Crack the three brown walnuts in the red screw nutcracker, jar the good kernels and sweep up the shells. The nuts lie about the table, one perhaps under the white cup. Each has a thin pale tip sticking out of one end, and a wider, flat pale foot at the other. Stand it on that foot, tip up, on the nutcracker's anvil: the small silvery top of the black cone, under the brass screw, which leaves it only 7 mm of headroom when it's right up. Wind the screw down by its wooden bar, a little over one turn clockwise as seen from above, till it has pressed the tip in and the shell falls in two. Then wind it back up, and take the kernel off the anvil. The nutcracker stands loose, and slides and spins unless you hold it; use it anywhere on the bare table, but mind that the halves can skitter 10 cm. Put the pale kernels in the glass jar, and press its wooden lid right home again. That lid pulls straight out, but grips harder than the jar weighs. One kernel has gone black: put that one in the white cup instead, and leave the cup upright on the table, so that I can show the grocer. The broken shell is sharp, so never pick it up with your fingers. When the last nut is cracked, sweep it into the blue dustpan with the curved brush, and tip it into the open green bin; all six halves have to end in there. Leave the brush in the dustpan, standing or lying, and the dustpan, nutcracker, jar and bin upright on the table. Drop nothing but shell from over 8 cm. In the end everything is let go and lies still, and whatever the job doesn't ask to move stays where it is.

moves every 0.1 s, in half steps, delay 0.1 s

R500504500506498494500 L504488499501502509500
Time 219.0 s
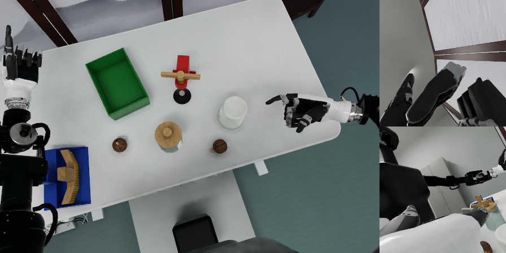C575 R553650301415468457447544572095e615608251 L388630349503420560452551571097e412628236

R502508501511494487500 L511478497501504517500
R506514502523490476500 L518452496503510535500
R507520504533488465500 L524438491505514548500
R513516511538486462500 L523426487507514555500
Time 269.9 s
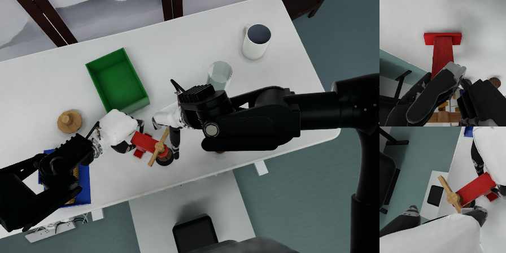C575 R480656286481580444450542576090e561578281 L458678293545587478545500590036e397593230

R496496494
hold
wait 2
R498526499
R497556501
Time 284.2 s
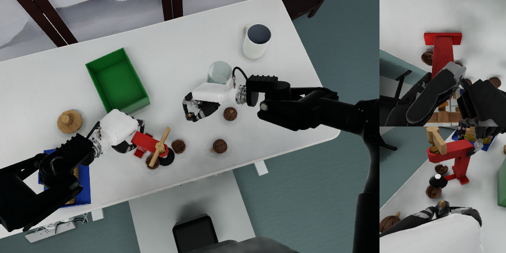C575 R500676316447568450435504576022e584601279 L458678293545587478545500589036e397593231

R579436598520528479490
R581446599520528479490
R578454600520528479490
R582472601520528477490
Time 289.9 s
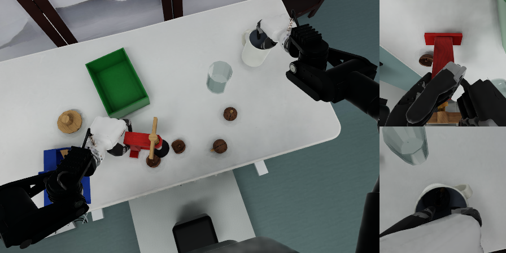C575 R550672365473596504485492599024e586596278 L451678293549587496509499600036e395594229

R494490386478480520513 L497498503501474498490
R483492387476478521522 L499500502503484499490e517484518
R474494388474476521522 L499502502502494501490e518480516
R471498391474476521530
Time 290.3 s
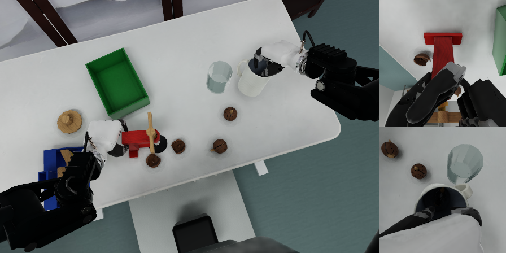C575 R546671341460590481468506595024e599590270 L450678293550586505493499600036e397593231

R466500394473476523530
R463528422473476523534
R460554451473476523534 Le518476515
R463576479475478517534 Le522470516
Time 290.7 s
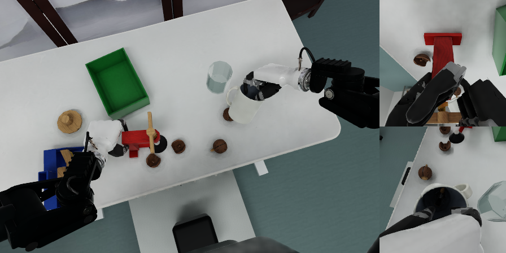C575 R536674323450574455448515584025e600593269 L450678293550586505493498600036e399591232

R464586494477480513534
R473566499484486509534
R480544497490492505534e462560513
R494538485492494497534e484538503 Le514484509
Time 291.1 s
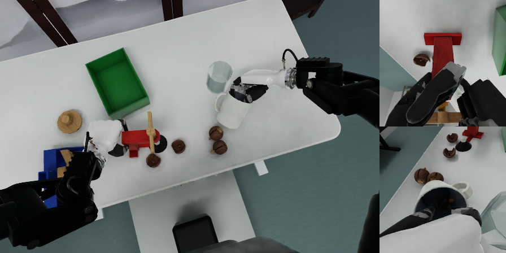C575 R530684325449565444438518576024e591604276 L450678293550587505493498600036e401588234

R504530482493498496534 Le514484509
R503512491497498497533
R503504499501500498532
R503504499500500500532
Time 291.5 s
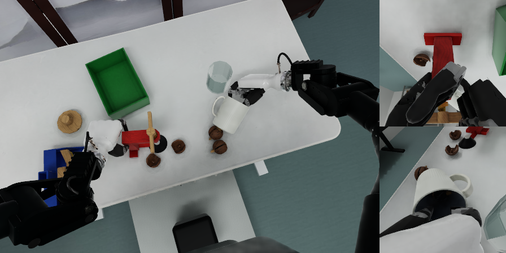C575 R531688322451564441437521575027e589608276 L450678293550587505493498600036e402586235

R503502499500500500532
R503502499500500500532
R500500500500500500532
R500500500500500500531
R506496502506500496531
R511490506513500492531
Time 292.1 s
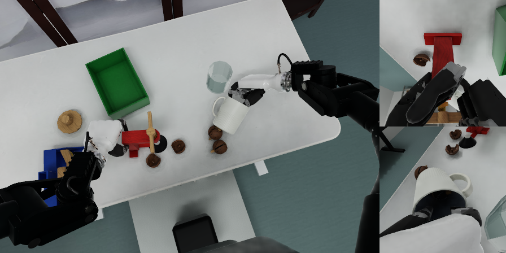C575 R531688322451565442438521575027e590606275 L450678293550587505493498600036e402586235

R520480511523500487531
R524472516528500484531
R534472524532502481531
R542476533534504482530
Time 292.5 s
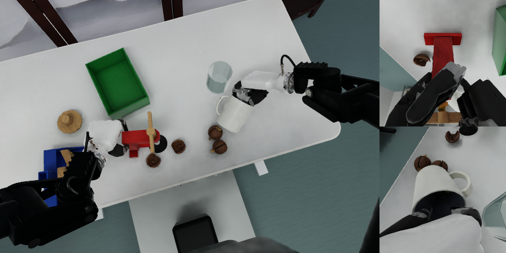C575 R535686324460579453439515578028e595601273 L450678293550587505493498600036e402586235

R549480536532506481530
R552484534532506481530
R551486536532506479530
R549486536532506479529
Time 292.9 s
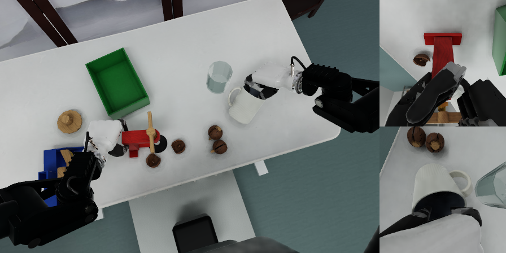C575 R546683332474594478444503583032e600595270 L450678293550587505493498600036e402586235

R541486541527506482527
R537490548524508485524
R526492561519508487523e491514508
R515494568514506490522
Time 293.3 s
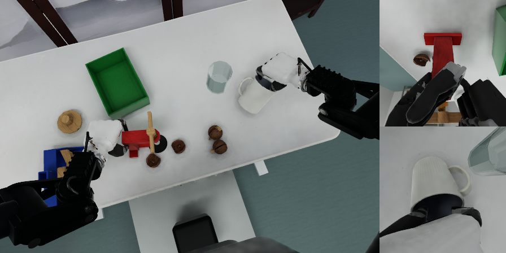C575 R554680342485599497448495585037e601594269 L450678293550587505493498600036e402586235

R512500571511508491522
R506500576511508491522
R501498578511508493522
R499500578509508492521
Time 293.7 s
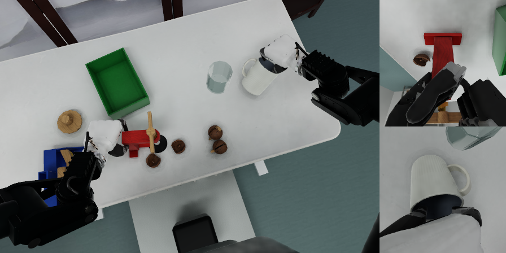C575 R558680358492599506453491588039e594598274 L450678293550587505493498600036e402586235

R500500576509506492521
R497500573509506492521
R495502553506506496520
R491504533504502499520
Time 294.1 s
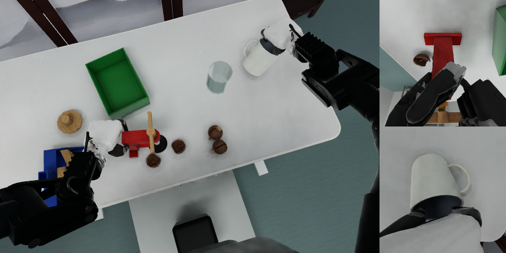C575 R559679371498599513457488589039e585603278 L450678293550587505493498600036e402586235

R494504513502500501520
R495504503500500500520
R496504499498500499520
R494504498497500501520
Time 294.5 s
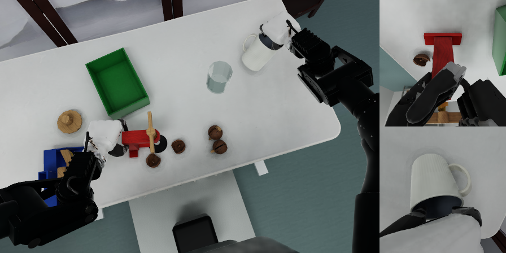C575 R559679375499599514457486589039e582606280 L450678293550587505493498600036e402586235

R495504496499500502520
R497504497499500502520
R499504497497500501520
R499504497498500499520
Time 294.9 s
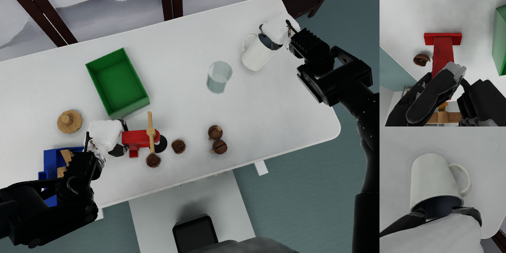C575 R559679375498599514457486589039e581606280 L450678293550587505493498600036e402586235

R499502497500500500520
R499502497500500500520
R499502497498500499520
R499502497498500499520
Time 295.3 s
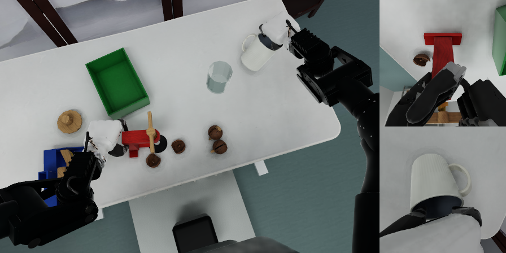C575 R558679375498599514458486590039e581606280 L450678293550587505493498600036e402586235

R499502497500500500520
R500502500500500500520
R500502500500498500520
R501502498500500500520
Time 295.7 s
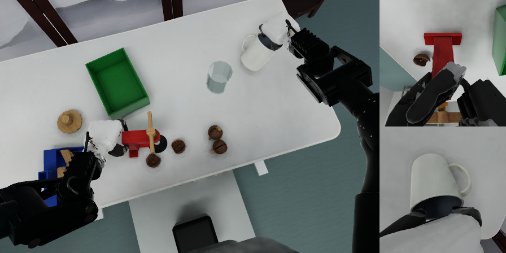C575 R558679374498599514457486589039e581606280 L450678293550587505493498600036e402586235

R501502498500500500520
R500502500498500499520
R500502500498500499520
R501502498500500500520
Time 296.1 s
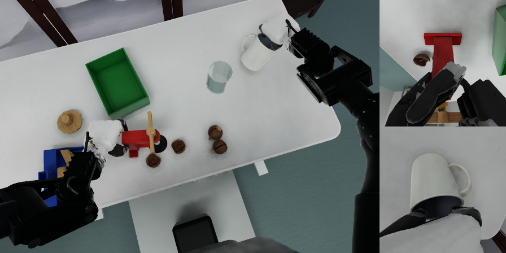C575 R558679375498599514457487590039e581606280 L450678293550587505493498600036e402586235

R501502498500500500520
R501502498500500500520
R500502500500500500520
R500502500500500500520
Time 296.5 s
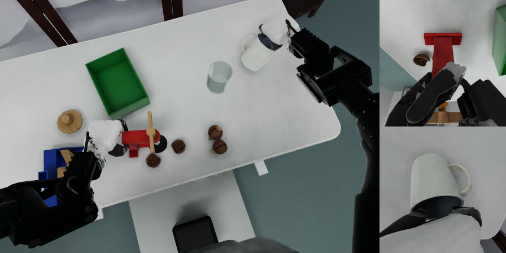C575 R558679375498599514458487590039e582606280 L450678293550587505493498600036e402586235

R489500490505500491520
R479498482512500483520
R468498477513496481520
R465500473513496481520
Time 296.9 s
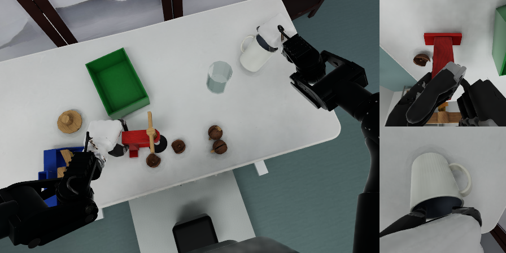C575 R556678373509597522457484589039e582604280 L450678293550587505493498600036e402586235

R477502482505498491520
R478504484504498493520
R480506483506500487520
R477506482506498487520
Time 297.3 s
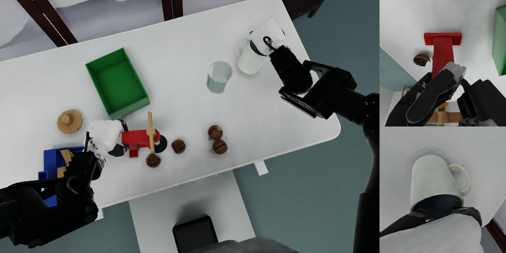C575 R552678370516595528455482588040e582602280 L450678293550587505493498600036e402586235

R483508488502498494520
R489508490501500496520
R489508488502500494520
R485510487503498492520
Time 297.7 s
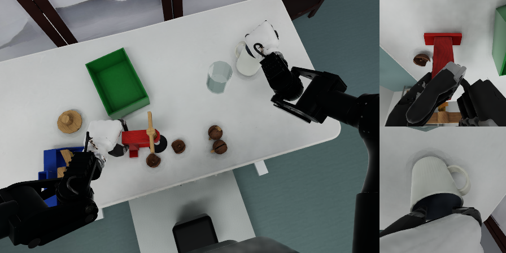C575 R549678368522592532454481587040e579602281 L450678293550587505493498600036e402586235

R484510486503498491520
R482512484503498492520
R487510487501498496466
R493510489498498499466
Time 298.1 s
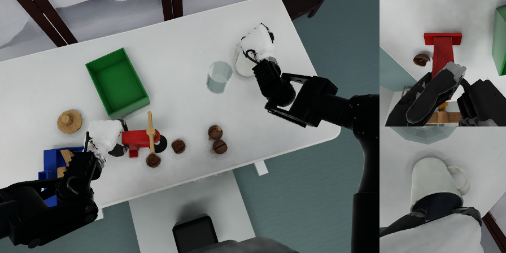C575 R547679367527590535453481586036e578603281 L450678293550587505493498600036e402586235

R499502497499500502481
R500492506
R500492506
R500500500500500500500
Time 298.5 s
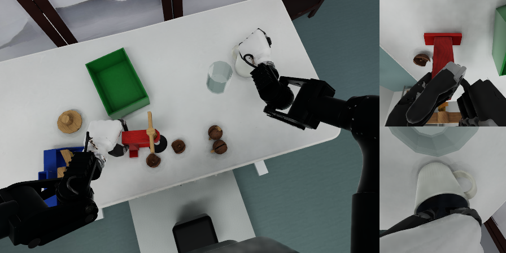C575 R547681365527590533452483586009e578603281 L450678293550587505493498600036e402586235

R500500500
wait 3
R498474499
R495452496
R496436499
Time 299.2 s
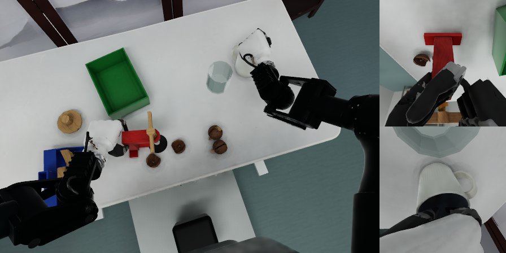C575 R546678364527591532451484586009e579600281 L450678293550587505493498600036e402586235

R496434499
R478452465492494504513
R460470430481486506513
R451486408472480508522
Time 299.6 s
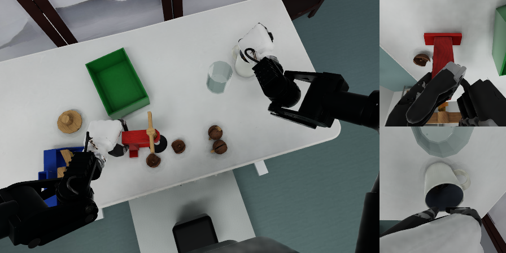C575 R543670358525593529449488585012e583593280 L450678293550587505493498600036e402586235

R448490403470480509519e536472480
R448500403472480508522e528486484
R453514402470480507516
R451528401470480507516
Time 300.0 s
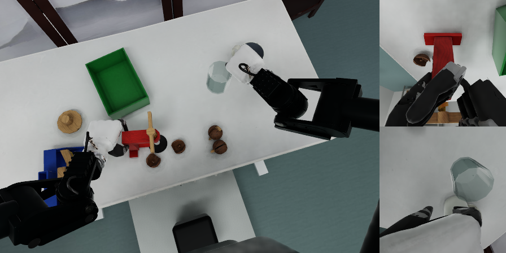C575 R530671334516598507435505576041e588588277 L450678293550587505493498600036e402586235

R449534407472480508511
R450548405470480507511
R449556407473480506508
R456550418477484507508
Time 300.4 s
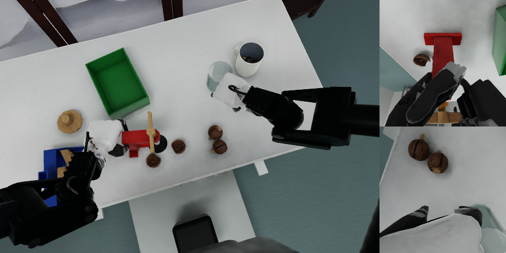C575 R522679317512599491426515565052e588589277 L450678293550587505493498600036e402586235

R461546428477486505507
R475532454484490503506
R484518472493494502500
R493508489
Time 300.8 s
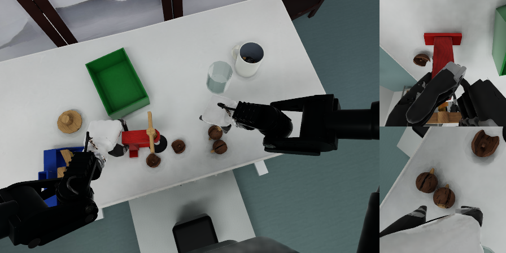C575 R515686305510597479420521556057e585593279 L450678293550587505493498600036e402586235

R497504495
R500500500
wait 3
R500516500
R501532496
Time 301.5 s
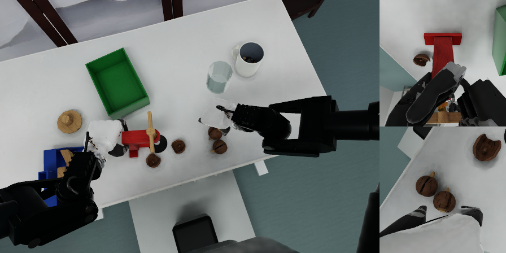C575 R514687304510597479419521556057e584594279 L450678293550587505493498600036e402586235

R503542492
R500540494
R502528494
R501518496
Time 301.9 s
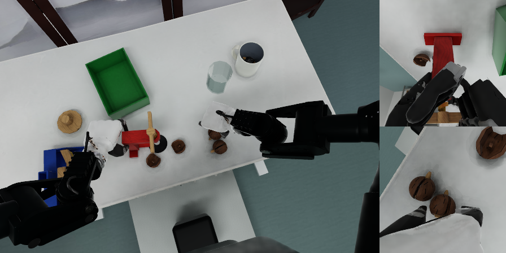C575 R515694303510597479419521556057e583598280 L450678293550587505493498600036e402586235

R500508500498500499465
R498504499498498499465
R498502499500500500485
R501502498500500500486
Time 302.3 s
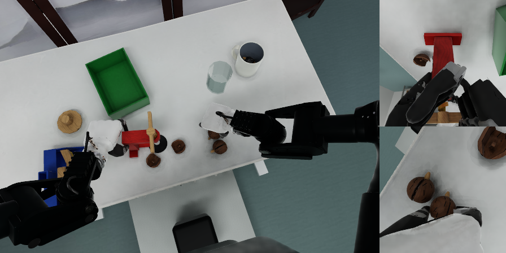C575 R515696303510597478419521555043e582599280 L450678293550587505493498600036e402586235

R501502498500500500486
hold
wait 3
R500480500
R500458500498498499490
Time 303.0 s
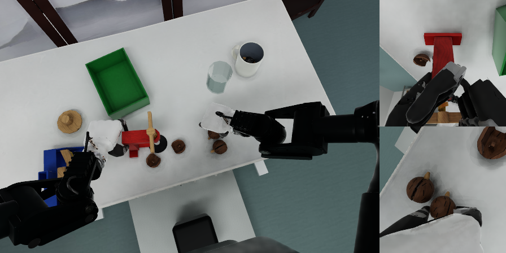C575 R515696303511597478419521555043e582599280 L450678293550587505493498600036e402586235

R480462533502478501490
R466482563504460501490
R459496577504452501490
R452500579502448501490
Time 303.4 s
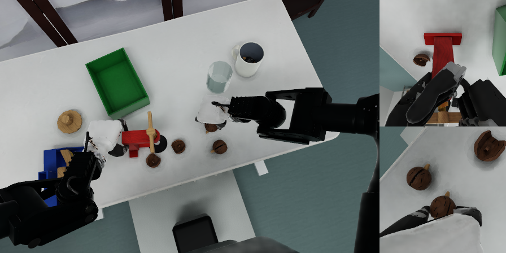C575 R511691310515597480410521537043e578597281 L450678293550587505493498600036e402586235

R456506568502458501490
R461512552502466501490
R479524525500480500490
R488530504
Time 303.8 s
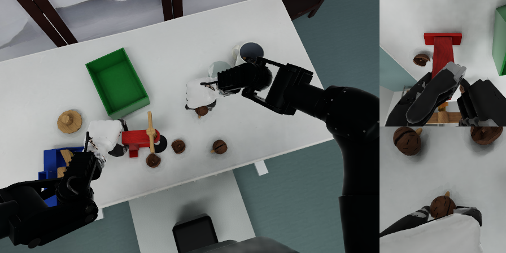C575 R504693323519597486403520510043e565602283 L450678293550587505493498600036e402586235

R497522497500500500524
R498508499500500500524
R499500502502500501514
hold
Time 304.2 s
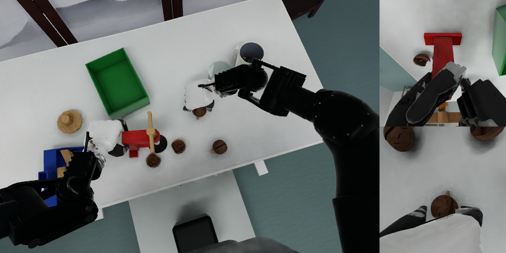C575 R503696322519597486403521509057e562605283 L450678293550587505493498600036e402586235

hold
hold
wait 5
R497480501
R495462503
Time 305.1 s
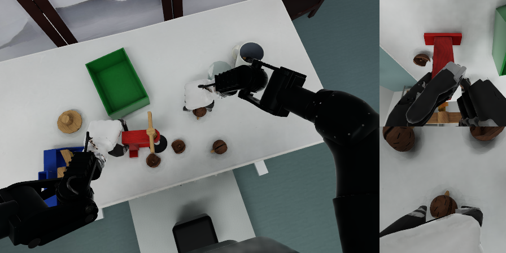C575 R503695322519597486403521509057e563604283 L450678293550587505493498600036e402586235

R492452504510500495500
R491452501522500492500
R492470497539498486500
R496490492551498481500
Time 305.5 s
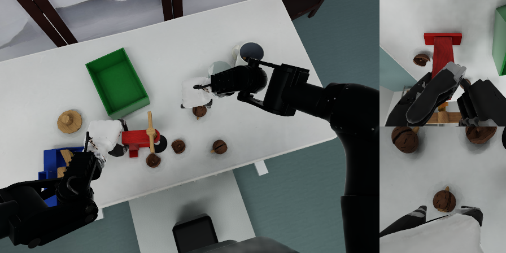C575 R502688323524597498404524513057e564597284 L450678293550587505493498600036e402586235

R489500482553498480500
R490502480554498478500
R487506475554494478500
R485508476554494478500
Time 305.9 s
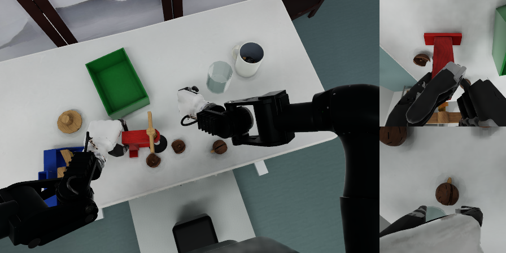C575 R502687322539584537408531525057e560594284 L450678293550587505493498600036e402586235

R486514474544496481500
R486516472537496483500
R492516478525498487500e489574490
R494514481513498494500e514572490
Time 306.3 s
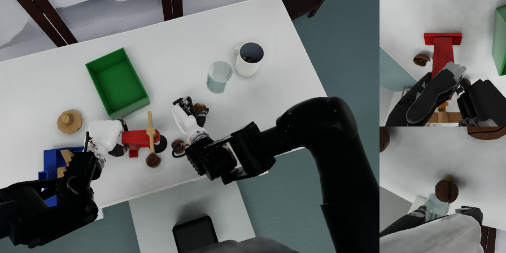C575 R499687319547560565412533534057e551605282 L450678293550587505493498600036e402586235

R508516488
R511514493
hold
hold
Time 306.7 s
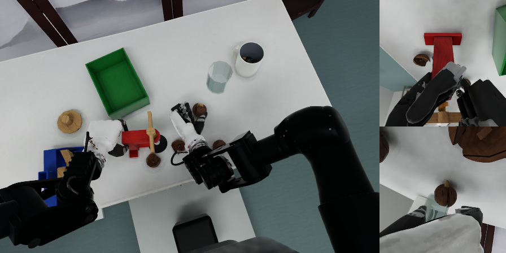C575 R500689318549558565413533535057e552612281 L450678293550587505493498600036e402586235

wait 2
R506514508
R509528516
R512536515
R511534512e509530492
